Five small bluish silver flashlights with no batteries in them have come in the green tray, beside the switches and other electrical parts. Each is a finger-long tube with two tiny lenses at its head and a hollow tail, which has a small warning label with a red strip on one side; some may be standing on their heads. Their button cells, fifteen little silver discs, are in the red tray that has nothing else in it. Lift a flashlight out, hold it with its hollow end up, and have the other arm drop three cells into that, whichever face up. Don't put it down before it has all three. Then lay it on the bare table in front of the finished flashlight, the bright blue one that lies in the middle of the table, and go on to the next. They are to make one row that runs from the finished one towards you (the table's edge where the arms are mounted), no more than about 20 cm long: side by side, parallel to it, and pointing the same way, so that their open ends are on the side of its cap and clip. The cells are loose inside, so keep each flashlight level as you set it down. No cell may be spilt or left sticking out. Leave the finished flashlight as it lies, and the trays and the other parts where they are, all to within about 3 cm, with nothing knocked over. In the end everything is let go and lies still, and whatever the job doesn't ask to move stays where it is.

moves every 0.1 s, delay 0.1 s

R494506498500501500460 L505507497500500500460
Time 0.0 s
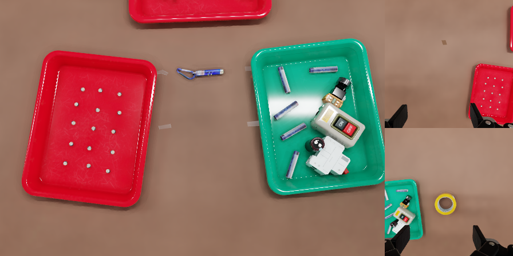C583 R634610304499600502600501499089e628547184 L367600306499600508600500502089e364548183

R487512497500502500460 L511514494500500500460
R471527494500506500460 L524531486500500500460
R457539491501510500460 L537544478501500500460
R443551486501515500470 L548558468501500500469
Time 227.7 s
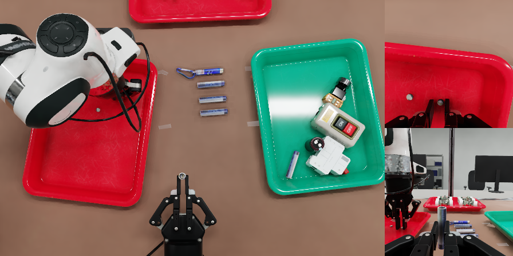C583 R490690246499501600600501501013e557591191 L451715293500600500600500500020e389576223

hold
L501499501500500501482
L500499501500500501482
L500499501500500500484
L501499501500499500495
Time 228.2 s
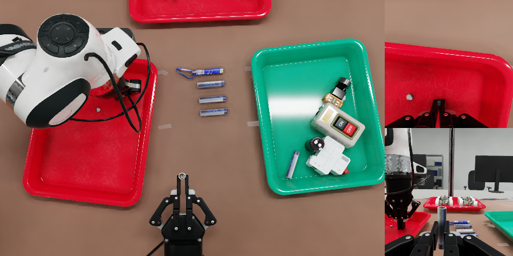C583 R490690246499501600600501501013e557591191 L451715293500600501600500499008e389576223

L500499501500499500495
L500499501500499500495
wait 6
L500491499
L500483499
L505463491
L509445482
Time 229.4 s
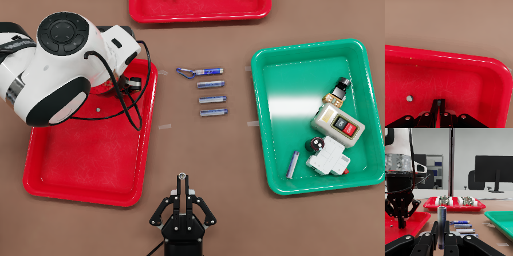C583 R490690246499501600600501501013e557591191 L452714294500600501600500500008e389576222

L521434461
L530431443
L535435427
L535442418
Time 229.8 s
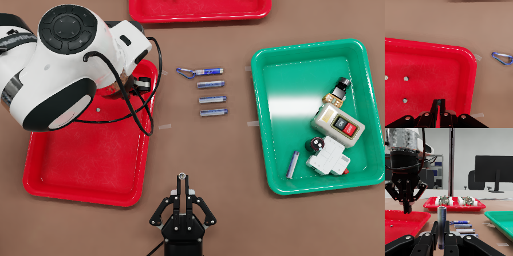C583 R490690246499501600600501501013e557591191 L460697288500600502600500500008e389568215

L532447417
L530449419
L529451423
L529453425
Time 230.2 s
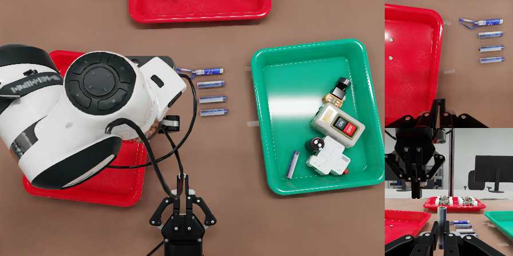C583 R490690246499501600600501501013e557591191 L475681266500600502600500500008e390560202

L527472437
L525490449
L517509466
L510522480
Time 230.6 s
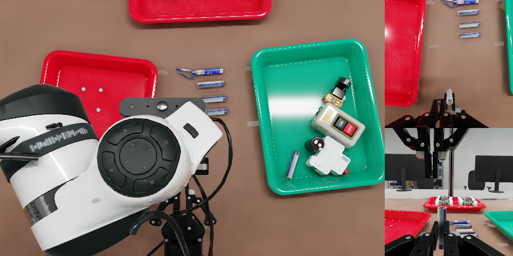C583 R490690246499501600600501501013e557591191 L486671248500600503600500500008e391556193

L505524491
L504524497
L504519500
L504514501
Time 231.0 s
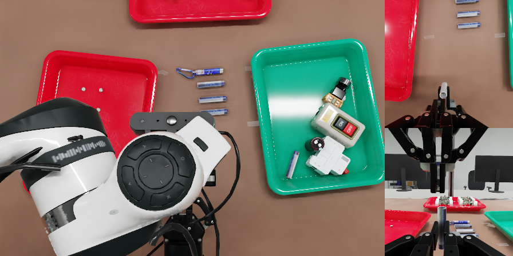C583 R490690246499501600600501501013e557591191 L488677245500600500600500501008e393557195

L503510501
L503507501
L503504501
L503503501
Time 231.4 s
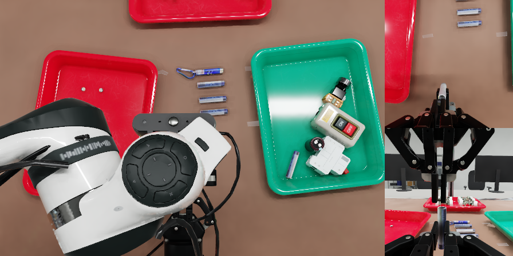C583 R490690246499501600600501501013e557591191 L489679245500600500600500501008e394558196

L503503501
L502503501
L502503501
L502503501
L501503501
hold
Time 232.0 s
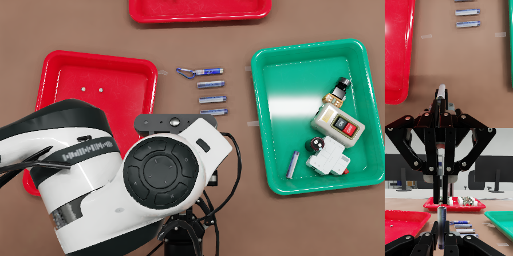C583 R490690246499501600600501501013e557591191 L489680245500600501600500500008e394559196

hold
hold
hold
hold
L500498500500500500514
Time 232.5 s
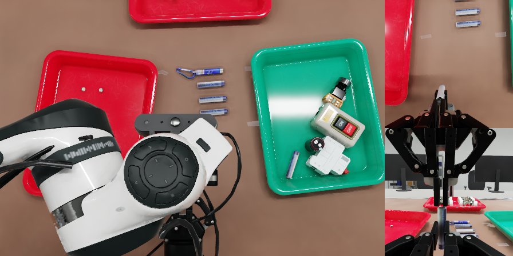C583 R490690246499501600600501501013e557591191 L489680245500600501600500500008e395559196

L500498500500500500512
L500498500500500500512
hold
hold
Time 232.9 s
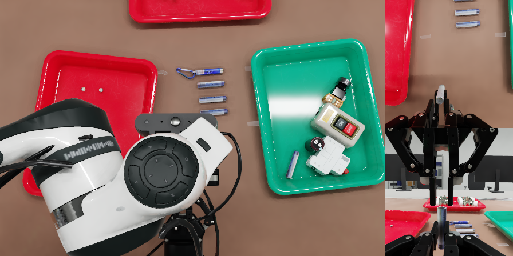C583 R490690246499501600600501501013e557591191 L490680245500600501600500500020e395559196

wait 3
L494492499
L490485500
L472483510
L455482520
L438499535
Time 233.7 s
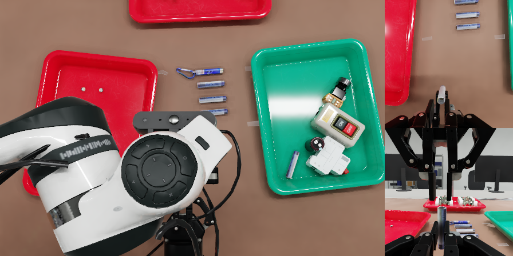C583 R490690246499501600600501501013e557591191 L488678247500600502600500501020e394558196

L427517542
L423533545
L427542545497501498500
L431545544497501498500
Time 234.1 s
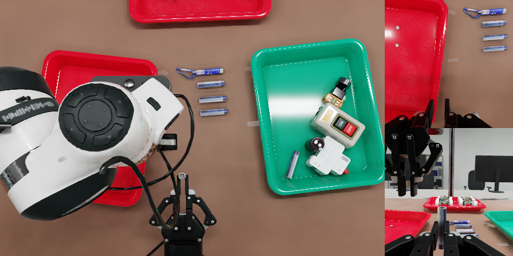C583 R490690246499501600600501501013e557591191 L469682262498600503600502501020e388557197

L436546544498501498500
L443548542498502498500
L447550541498502498500
L460549530499502498500
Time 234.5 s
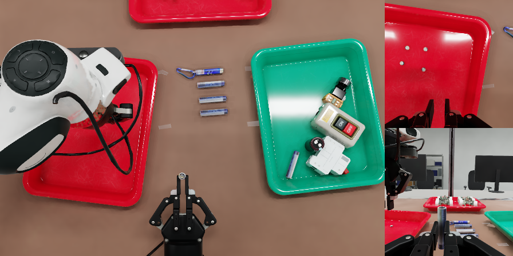C583 R490690246499501600600501501013e557591191 L448694277498600501600502502020e385559204

L472547522499502498500
L487539511499503498500
L495532506500503499500
L500523504500503499500
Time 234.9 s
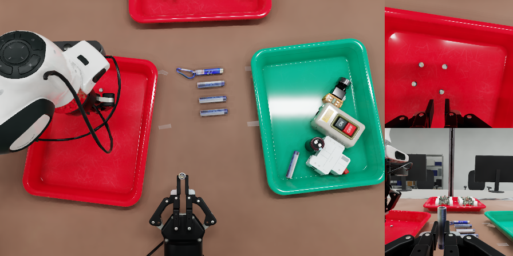C583 R490690246499501600600501501013e557591191 L439707283499600500600501502020e384564213

L501518504
L500513503
L500511503
L500509503
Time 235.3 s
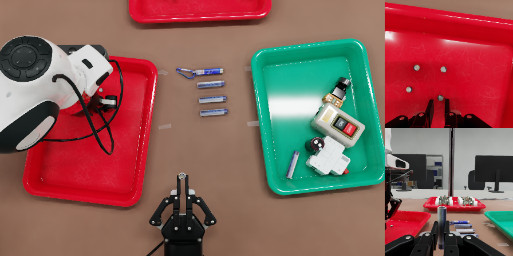C583 R490690246499501600600501501013e557591191 L439712283499600500600501501020e385567216

L500508503
L500506502
L500505502
L500504502
